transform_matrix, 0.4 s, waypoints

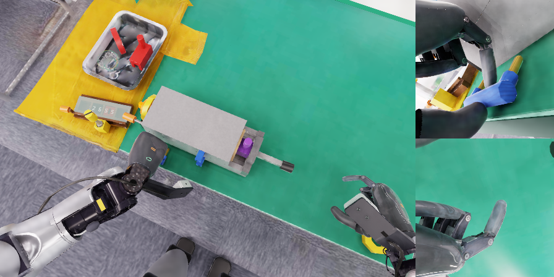R 386 -183 133, 3 68 -73, 100 -4 0, 65, tips 45 104 135, 55 144 151, 32 95 72, 10 104 72, -13 111 70. L 277 287 4, 5 39 -92, -100 -2 -7, 15, tips 38 -127 86, 43 -123 144, 18 -97 70, -3 -104 71, -18 -108 68. Camera 203 77 759, 25 12 -96, 45 -89 0
right matrix: 0.029 0.999 0.026 0.386 0.731 -0.039 0.681 -0.183 0.682 0.000 -0.731 0.133; gripper: 0.065; thumb: 0.045 0.104 0.135; index: 0.055 0.144 0.151; middle: 0.032 0.095 0.072; ring: 0.010 0.104 0.072; little: -0.013 0.111 0.070
left matrix: 0.046 -0.998 0.053 0.277 -0.919 -0.021 0.393 0.287 -0.391 -0.067 -0.918 0.004; gripper: 0.015; thumb: 0.038 -0.127 0.086; index: 0.043 -0.123 0.144; middle: 0.018 -0.097 0.070; ring: -0.003 -0.104 0.071; little: -0.018 -0.108 0.068

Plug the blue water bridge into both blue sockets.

right matrix: 0.029 0.999 0.026 0.386 0.731 -0.039 0.682 -0.183 0.682 -0.001 -0.731 0.132; gripper: 0.069; thumb: 0.045 0.105 0.135
left matrix: 0.045 -0.998 0.052 0.275 -0.919 -0.021 0.394 0.287 -0.392 -0.066 -0.918 0.006; gripper: 0.008; index: 0.043 -0.123 0.145
